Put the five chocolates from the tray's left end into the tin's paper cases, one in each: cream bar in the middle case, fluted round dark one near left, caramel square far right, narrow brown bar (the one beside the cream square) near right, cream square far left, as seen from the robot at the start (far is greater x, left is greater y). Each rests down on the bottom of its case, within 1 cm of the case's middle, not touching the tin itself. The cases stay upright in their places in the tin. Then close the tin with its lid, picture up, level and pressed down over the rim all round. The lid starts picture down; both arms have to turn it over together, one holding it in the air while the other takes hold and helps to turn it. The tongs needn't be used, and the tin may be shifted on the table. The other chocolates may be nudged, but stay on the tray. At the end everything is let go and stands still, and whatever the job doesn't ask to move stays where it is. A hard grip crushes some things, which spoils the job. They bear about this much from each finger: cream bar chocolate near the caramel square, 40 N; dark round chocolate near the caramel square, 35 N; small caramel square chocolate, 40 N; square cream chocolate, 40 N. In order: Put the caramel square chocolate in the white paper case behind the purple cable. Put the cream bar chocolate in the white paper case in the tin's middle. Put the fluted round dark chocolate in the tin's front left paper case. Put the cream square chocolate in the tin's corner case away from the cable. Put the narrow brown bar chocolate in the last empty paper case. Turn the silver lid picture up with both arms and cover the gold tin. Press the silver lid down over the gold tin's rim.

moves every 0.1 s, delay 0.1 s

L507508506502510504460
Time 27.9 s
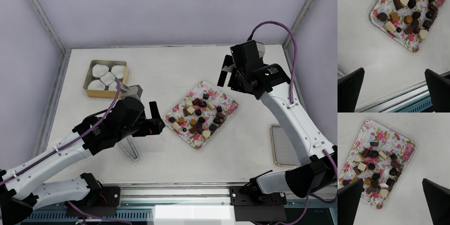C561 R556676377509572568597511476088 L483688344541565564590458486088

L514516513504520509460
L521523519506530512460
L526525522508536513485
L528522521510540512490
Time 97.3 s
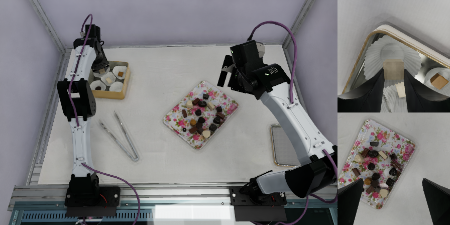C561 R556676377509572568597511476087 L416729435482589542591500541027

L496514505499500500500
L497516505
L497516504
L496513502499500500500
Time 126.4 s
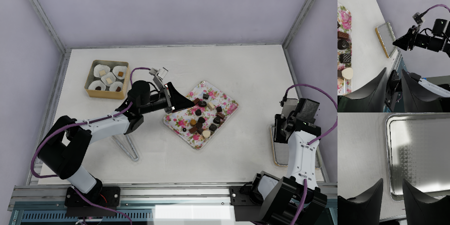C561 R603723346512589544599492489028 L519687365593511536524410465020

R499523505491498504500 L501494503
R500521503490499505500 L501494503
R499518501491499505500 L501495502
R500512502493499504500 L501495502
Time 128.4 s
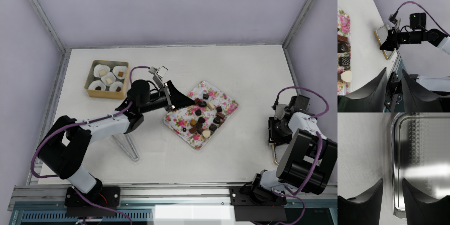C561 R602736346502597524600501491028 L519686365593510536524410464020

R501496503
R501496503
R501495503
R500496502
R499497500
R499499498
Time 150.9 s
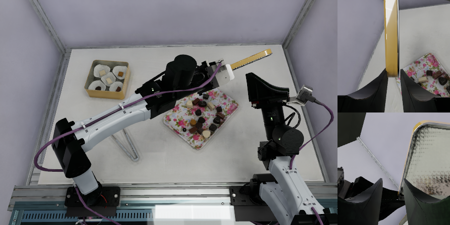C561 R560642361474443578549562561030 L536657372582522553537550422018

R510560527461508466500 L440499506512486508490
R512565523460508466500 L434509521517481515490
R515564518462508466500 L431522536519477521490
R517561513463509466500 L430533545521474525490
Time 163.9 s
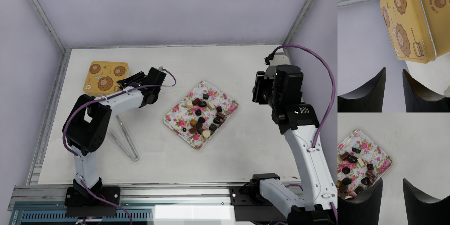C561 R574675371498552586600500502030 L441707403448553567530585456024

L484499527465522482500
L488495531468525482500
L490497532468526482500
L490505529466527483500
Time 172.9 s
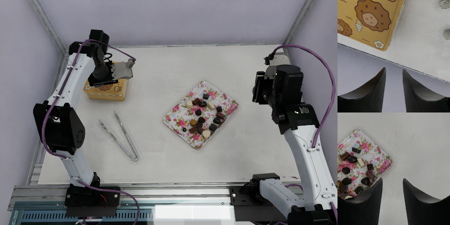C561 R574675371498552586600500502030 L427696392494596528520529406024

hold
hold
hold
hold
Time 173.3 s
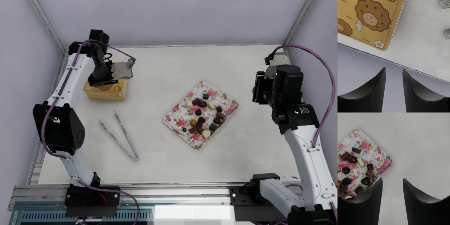C561 R574675371498552586600500502030 L427696392494596528520528406024

hold
hold
hold
hold
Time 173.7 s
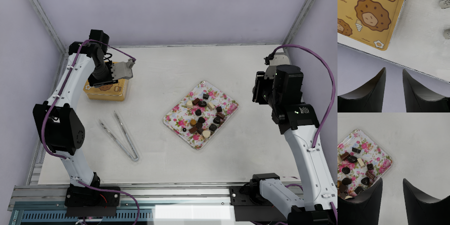C561 R574675371498552586600500502030 L427696392494596528520528406024

hold
hold
hold
hold
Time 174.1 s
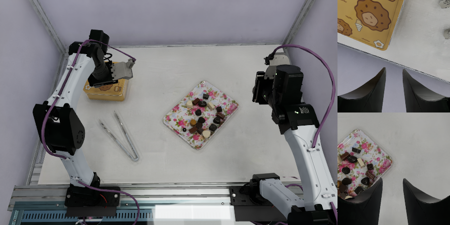C561 R574675371498552586600500502030 L427696392494596528520528406024

done
